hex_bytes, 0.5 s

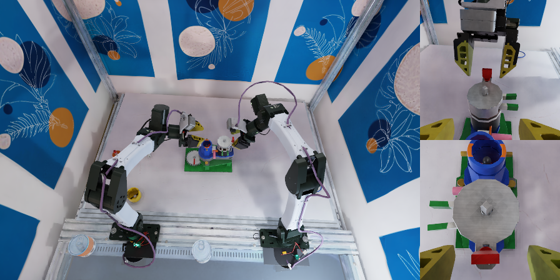R 127 793 525, -63 78 2, 0 -3 100, 55. L -19 739 509, 97 23 8, 8 -1 -100, 48. Camera 991, 2 84 55, 100 -3 0

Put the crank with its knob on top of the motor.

8177EF6097FE7F480D67D6717926DD9A367056A7AC
